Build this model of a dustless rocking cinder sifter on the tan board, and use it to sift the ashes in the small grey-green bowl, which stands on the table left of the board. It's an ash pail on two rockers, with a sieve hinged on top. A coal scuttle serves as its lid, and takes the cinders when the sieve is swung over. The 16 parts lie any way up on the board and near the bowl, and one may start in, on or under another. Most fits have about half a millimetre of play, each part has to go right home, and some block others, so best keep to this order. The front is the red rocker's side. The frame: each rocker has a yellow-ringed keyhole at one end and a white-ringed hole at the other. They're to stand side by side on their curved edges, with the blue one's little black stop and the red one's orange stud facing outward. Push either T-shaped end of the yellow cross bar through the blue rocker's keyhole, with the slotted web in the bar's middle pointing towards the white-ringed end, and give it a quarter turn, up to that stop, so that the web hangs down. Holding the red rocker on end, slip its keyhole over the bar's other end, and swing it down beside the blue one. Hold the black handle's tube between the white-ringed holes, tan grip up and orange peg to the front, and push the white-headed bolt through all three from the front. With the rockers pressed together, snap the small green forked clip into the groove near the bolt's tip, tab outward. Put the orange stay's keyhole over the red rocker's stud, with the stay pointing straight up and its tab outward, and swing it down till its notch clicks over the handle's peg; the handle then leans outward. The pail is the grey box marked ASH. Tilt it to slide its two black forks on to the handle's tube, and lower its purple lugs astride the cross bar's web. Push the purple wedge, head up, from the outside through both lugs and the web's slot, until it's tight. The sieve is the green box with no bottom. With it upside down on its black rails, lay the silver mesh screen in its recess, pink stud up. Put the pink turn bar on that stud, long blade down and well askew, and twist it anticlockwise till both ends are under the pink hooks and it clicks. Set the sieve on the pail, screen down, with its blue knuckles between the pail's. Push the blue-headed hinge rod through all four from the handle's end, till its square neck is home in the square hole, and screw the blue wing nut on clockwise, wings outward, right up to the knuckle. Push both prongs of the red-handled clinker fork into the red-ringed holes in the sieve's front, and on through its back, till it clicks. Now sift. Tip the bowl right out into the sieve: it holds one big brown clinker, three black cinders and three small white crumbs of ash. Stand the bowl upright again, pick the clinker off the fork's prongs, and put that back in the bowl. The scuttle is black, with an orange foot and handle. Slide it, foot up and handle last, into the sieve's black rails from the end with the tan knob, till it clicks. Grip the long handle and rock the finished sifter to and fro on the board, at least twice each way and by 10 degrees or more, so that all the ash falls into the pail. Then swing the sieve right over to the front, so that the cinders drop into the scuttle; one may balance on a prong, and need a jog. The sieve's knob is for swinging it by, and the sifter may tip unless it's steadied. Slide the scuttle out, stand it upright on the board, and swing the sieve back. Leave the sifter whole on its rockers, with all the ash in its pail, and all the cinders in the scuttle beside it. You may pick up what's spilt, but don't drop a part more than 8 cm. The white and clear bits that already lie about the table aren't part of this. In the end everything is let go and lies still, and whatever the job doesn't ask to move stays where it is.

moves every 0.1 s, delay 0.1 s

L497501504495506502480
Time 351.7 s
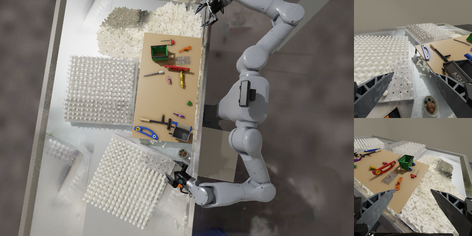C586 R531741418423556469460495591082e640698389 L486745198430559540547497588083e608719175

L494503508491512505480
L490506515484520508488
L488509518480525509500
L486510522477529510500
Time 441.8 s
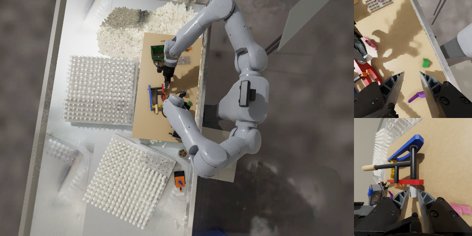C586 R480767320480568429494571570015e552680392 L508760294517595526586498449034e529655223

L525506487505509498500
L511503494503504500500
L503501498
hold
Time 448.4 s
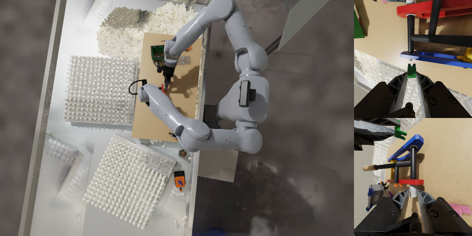C586 R480767320480568429494571570015e552680392 L445759314472591529510533406017e516671245

hold
L501504502
L503509505500499501490
L506509505
L509507505
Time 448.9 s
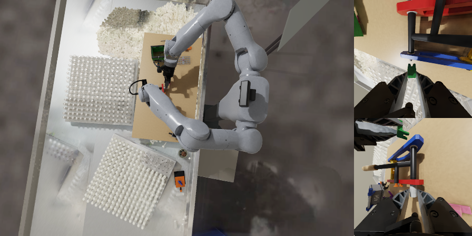C586 R480767320480568429494571570015e552680392 L445760315471591529511534407017e516672246

L507503503
L507501502
L504499502
L502498501
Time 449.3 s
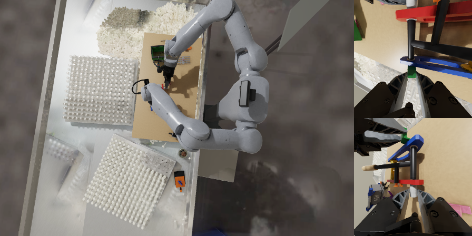C586 R480767320480568429494571570015e552680392 L448762315471591529511533406017e516671246

L502499501
L502499501
L502499501
L502499501
L502500501
L501501501
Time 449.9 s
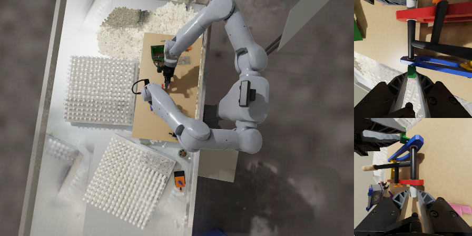C586 R481767320480568429494571570015e552680392 L448761315471591529511533406017e517671245

L501501501
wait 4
L501501502501501502490
L501502503501503505490
L501504502500503503490
L501505501
L500507501
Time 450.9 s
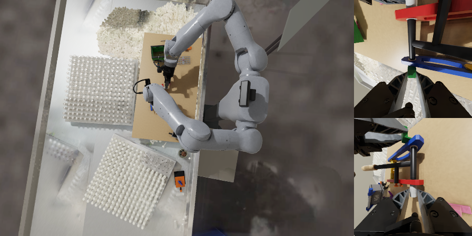C586 R481767320480568429494571570015e552680392 L448762316468589531507535407017e517670245

L500508502
L500508502
L501507502
L501507502
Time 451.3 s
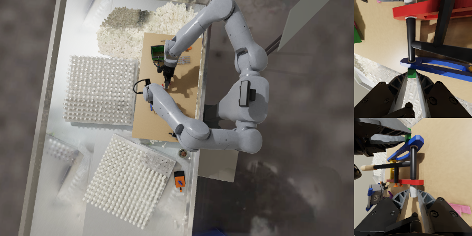C586 R481768320480568430494571570015e552680392 L448764317468590531507535407017e516672246

L501507502
L501505501
L501502500
L500500499
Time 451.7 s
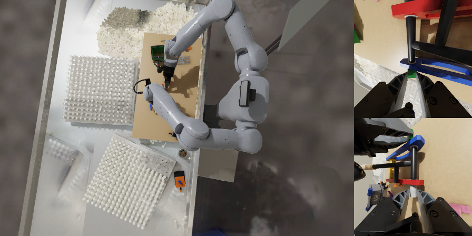C586 R481768320480568430494571570015e552680392 L448765317468589531507535407017e516672246

L500498499
L500498499
L500498499
hold
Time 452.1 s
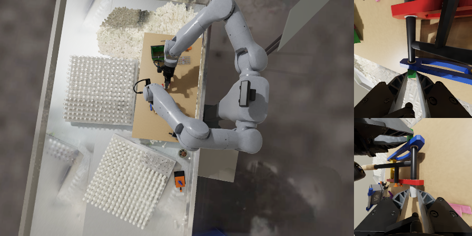C586 R481768320480568429494571570015e552680392 L448765317468590531507535406017e516672246

hold
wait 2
R500500500500500500519 L500500499500500500514
R500500500500500500519 L500500500500500500509
R500500500500500500515 L500500500500499500507
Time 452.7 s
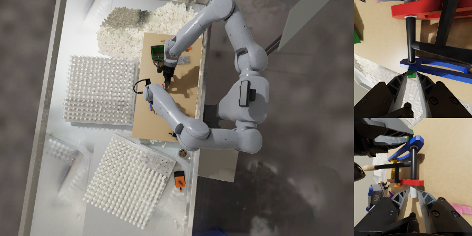C586 R480767319480568429494571570024e552680392 L448765317469590531507535406022e516672246

L498499499
L497499499
L497499499
L497499499
L497499499
L497499499
L497499499
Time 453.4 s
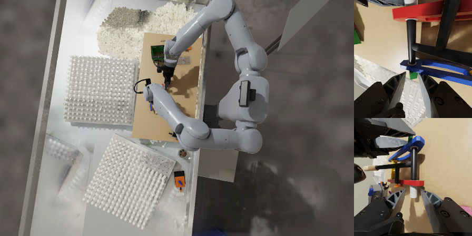C586 R480767319479568429494571570032e553680392 L448765317469590531508535407026e516672246

hold
hold
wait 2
R503493508 L504490496
R505485516 L507480493
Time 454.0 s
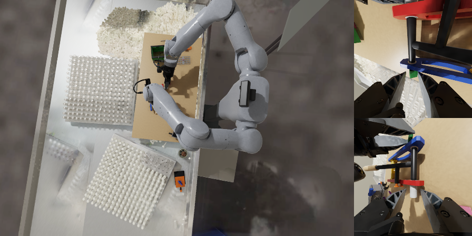C586 R481767320480568429494571570032e554680393 L448764317468590531508535406026e516671246

R511477531502500505500 L508474492
R517474541505501510500 L507476492
R526478550508503516500 L505486495
R532483554510503521500 L502494498
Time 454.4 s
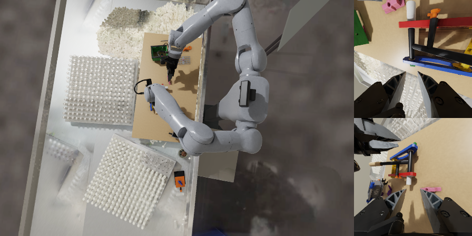C586 R487761334474571435487564576032e569683400 L451756314468590530508534406026e519666242

R535487553509503524500
R532487551509503526500
R535493560511503530500e603608464
R544502573513506529500e605567451
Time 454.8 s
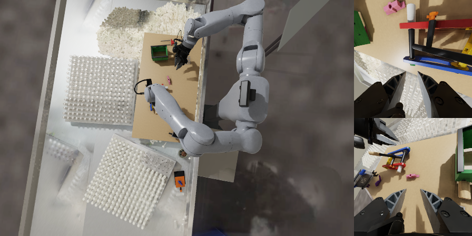C586 R497758350459572445473548583032e599708407 L451756314468590531508535406026e519665242

R553515583516508527500e604531444
R559521586518508526500e597510440
R558526575516506521500e576500445
R548527557511505514500
